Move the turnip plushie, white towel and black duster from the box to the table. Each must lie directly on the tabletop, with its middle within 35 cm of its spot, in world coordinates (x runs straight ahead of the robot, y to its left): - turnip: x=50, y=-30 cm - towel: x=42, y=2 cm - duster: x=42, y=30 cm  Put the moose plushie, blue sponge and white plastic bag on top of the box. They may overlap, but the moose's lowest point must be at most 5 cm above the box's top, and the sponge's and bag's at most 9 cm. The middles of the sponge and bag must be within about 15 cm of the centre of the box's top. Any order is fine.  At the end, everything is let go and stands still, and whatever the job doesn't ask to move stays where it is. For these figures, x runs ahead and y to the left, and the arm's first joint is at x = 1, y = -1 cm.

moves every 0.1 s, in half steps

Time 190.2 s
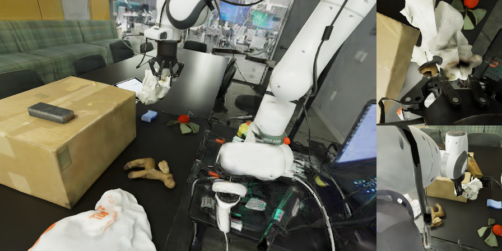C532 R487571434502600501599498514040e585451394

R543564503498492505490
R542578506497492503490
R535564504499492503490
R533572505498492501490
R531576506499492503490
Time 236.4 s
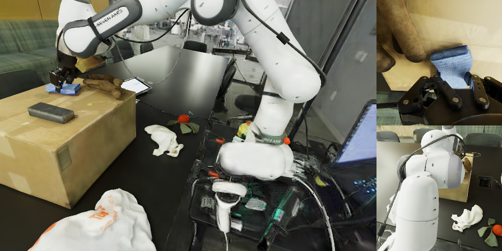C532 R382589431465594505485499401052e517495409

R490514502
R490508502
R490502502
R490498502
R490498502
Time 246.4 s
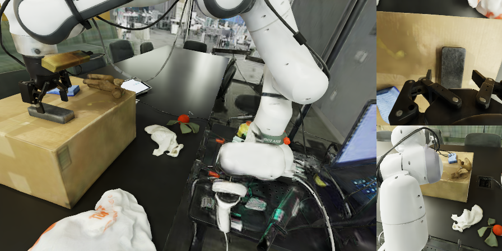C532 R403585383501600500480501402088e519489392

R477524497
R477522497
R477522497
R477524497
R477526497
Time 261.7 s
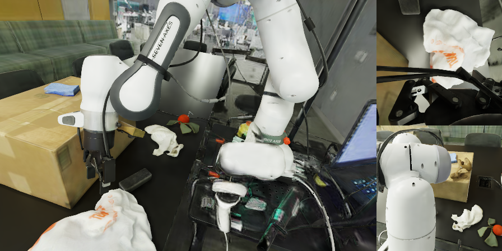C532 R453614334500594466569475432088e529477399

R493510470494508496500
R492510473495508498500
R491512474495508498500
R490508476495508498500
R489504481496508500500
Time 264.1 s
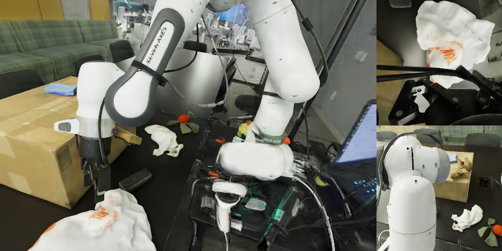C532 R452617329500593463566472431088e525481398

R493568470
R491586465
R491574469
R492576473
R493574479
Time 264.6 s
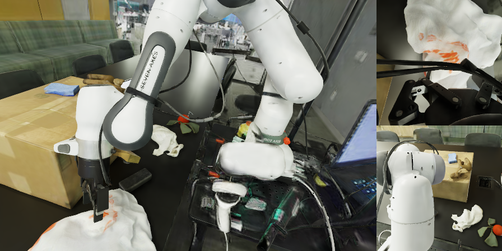C532 R453630324501592462566471430088e519489394

R493566484
R494560485
R494552487
R495544489
R497536493
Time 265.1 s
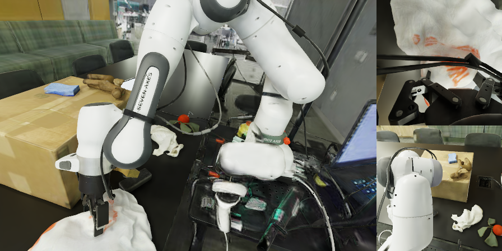C532 R453640320501592462565471430088e515497392

R496524495
R495520498
R496518500
R496518500
R497520499
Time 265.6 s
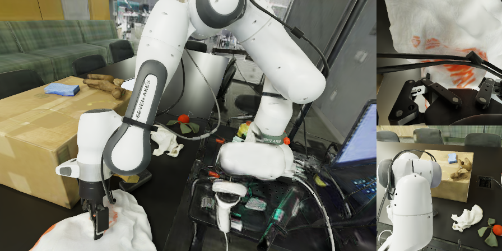C532 R453643319501592462565470430088e513500391

R498522496
R497516499
R498510501
R496506502
R495502504
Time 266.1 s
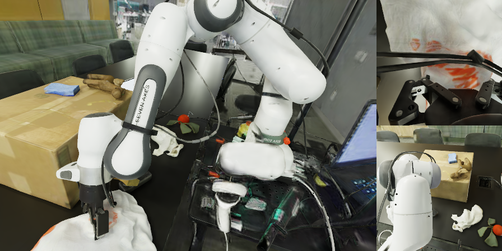C532 R453646319501592462565470430088e513502390

R497502503
R498502505
R498502505
R498502505
R498502505
R498502505
R500502504
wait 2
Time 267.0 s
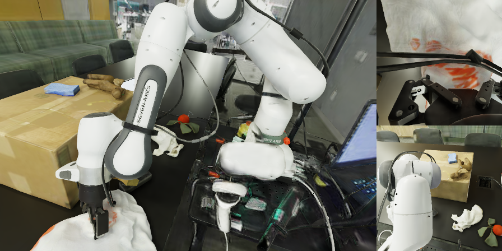C532 R453646319501593463566472431088e513502390

hold
R501502502501502502460
R501502502501502502460
R501502502500500500460
R503504503502500499460
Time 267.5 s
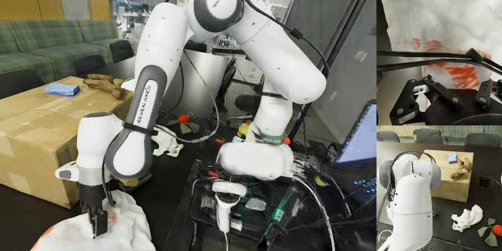C532 R452646319500593463566472430083e513502390

R505504502502500499460
R505504502502500499460
R505504502502500499460
R505504502
R505504502
R505504502
R505504502
R505504502
R505504502
R505504502
R505504502
R505504502
R505504502
R505504502
R505504502
R505484502
R505466502
R506434504
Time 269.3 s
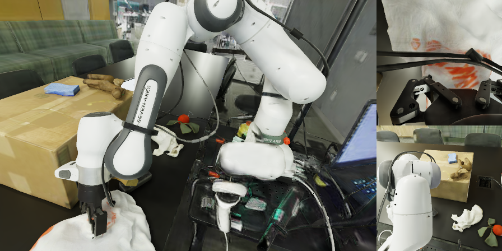C532 R452645319499593463566472430081e513502390

R506404504
R513368505
R523342507502500495490
R531324511501506493490
R536364517501506493490
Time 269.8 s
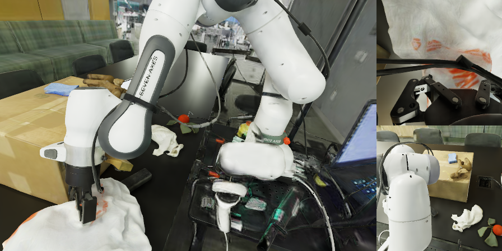C532 R448627317496593463566474429080e519490390

R539362520501510493490
R541360519500512491490
R540342517500516491490
R537326519501520493490
R536320523501522493490
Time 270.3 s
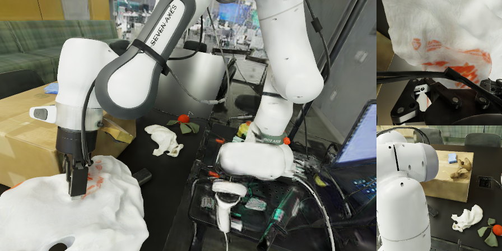C532 R447599317493592462558473423080e533473391

R528324538501524493490
R517332554501526493490
R495354579502528495490
R479374597501528493490
R472410595501526493490
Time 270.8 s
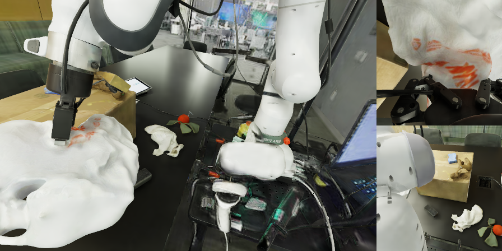C532 R442571327486593465543474414080e549461392

R467436589499522492490
R465456579497520493490
R478472555497512493490
R476478554497512493490
R470482557497512493490
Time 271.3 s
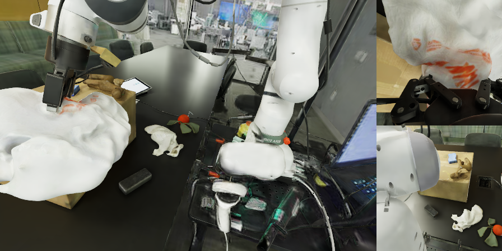C532 R433563342482593468532475409080e551460394

R463484564497514493490
R469488553497512493490
R463496555497512493490
R458502558497512493490
R452504565497512493490
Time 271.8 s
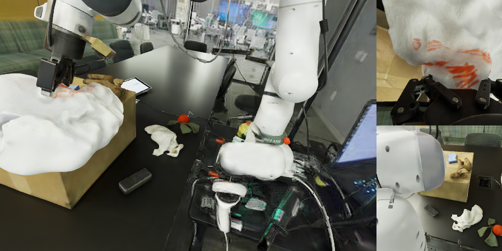C532 R426561352479593469523474406080e549461396

R461504554497508493490
R460506557498510495490
R456506559498510495490
R450506566498512495490
R460504553497508493490
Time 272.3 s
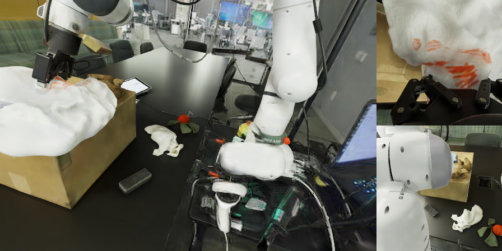C532 R415562366475593471513474404080e543465400

R457508556497508493490
R454510559497508493490
R448510566498510495490
R458510553498508495490
R456512554495508493490
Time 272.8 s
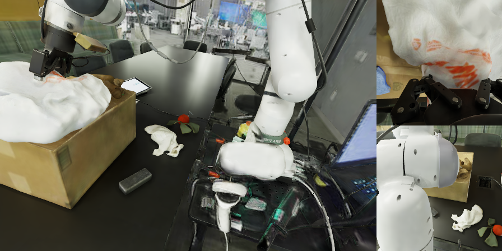C532 R406564378473593474506474404080e537470404

R455514557495508493490
R448516566495508493490
R460512553498504495490
R458518553496504495490
R458522549496504495490
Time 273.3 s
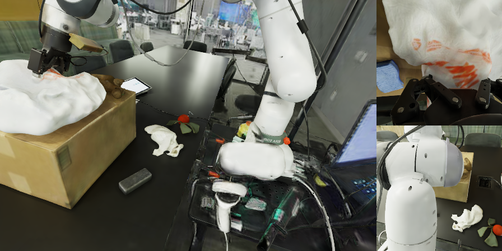C532 R397567389472593475500474403080e531476407

R460522548495504493490
R468530540495502493490
R475532533496500495490
R482532523496498495490
R488526516496498495490
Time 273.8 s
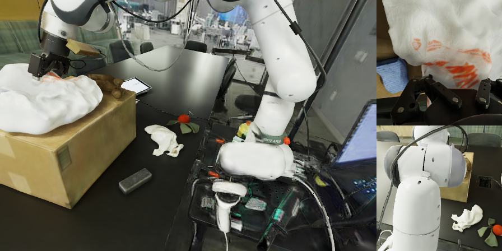C532 R392572395472593476497474403080e526482409

R492516512496496495490
R499514507497496497490
R502512504497496497490
R505514502497496497490
R505516502497496497490
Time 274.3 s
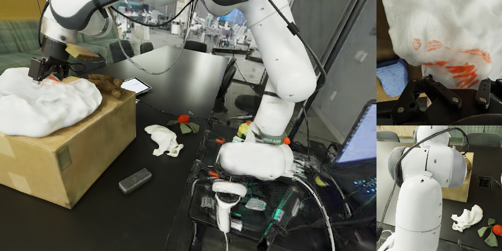C532 R390576397473593475496473404080e524485410

R503518503
R503514503
R503512503
R503512503
R503512503
R503512503
R503510503
R503510503
R505510502
R505510502
R505508502499496498514
R505508502499496498509
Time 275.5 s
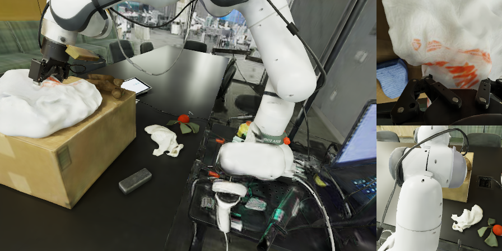C532 R390577397473593475496473404082e523485410

R505508502499496498509
R505508502
hold
R503496501
R503494501
R503494501
R503494501
R503494501
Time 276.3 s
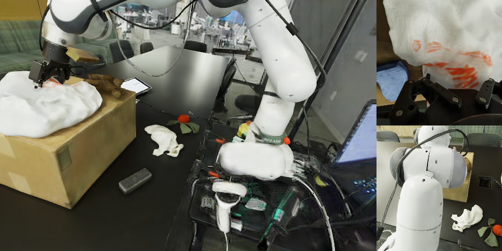C532 R390579397474593475496473404088e523486410

R503494501
R503496501
R504496500
R504496498
R505496496
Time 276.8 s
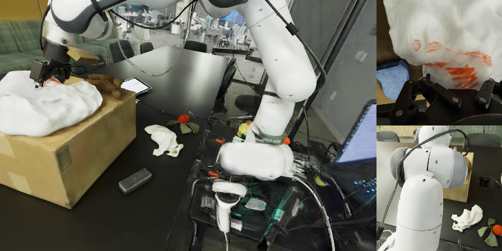C532 R390579398473593475497474404088e523486410

R504496494
R504496494
R504496494
R504496494
R504496494
R504496494
R503496497
R501496497
hold
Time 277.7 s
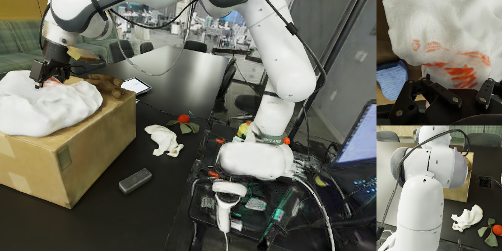C532 R391578397474593474498473404088e523486411

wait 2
R504480505
R507462510
R511434519
R518412525
R532388528
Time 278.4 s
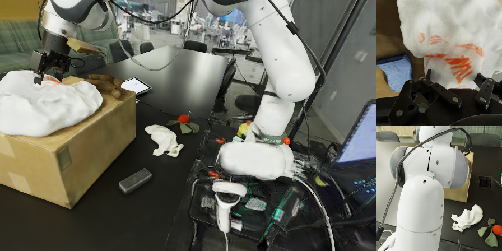C532 R390572399474593474498473404088e524485411

R545374528
R574374520
R601380512
R618410501
R628438494
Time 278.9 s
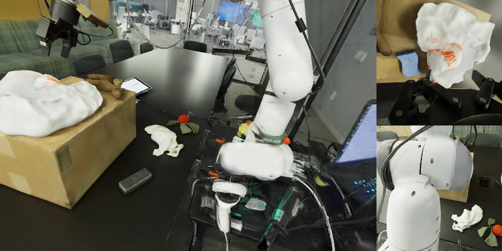C532 R400548404473593474499473404088e536472411

R625460491
R617474492
R604480494
R590482496
R575484498
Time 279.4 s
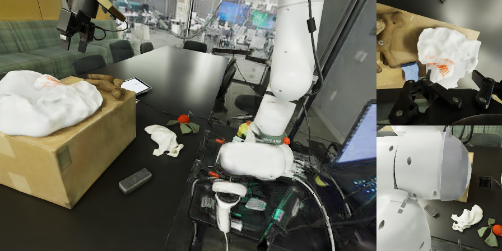C532 R416543402476593474499473404088e550462407

R563486499
R552488499
R544490500
R539492500
R535492500
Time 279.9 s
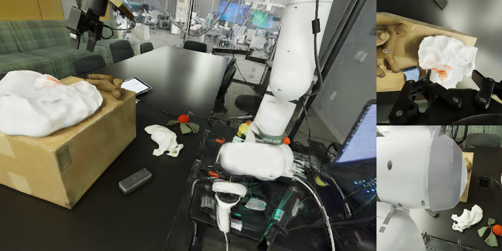C532 R422541402476594474499473404088e556459404

R533492501
R531490502
R525492502
R521492502
R516494502
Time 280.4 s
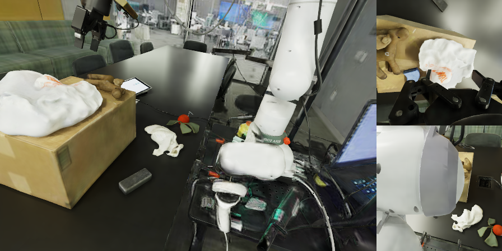C532 R425540402476594475499474404088e558457403

R513496501
R512496501
R510496502497504503500
R510496502498504505500
R509496500498504505500
R509496500
R509496500
R509496500
R509496500
R508496503
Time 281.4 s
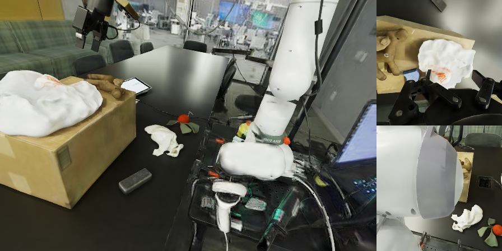C532 R426540402475593474498473404088e560457402

R506496504
R503498503
hold
hold
R494500501
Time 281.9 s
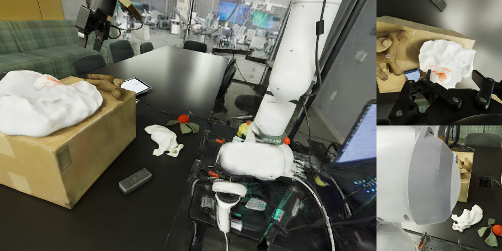C532 R427540402474593474498473404088e562456401

R494500501
R494500501
R496500500
R496500500
R496500500
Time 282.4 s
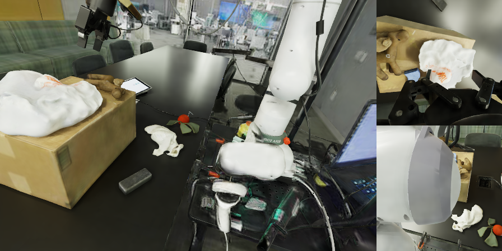C532 R427540402474593474498473404088e562456401

R496500500
R496500500
R496500500
R496500500
R496500500
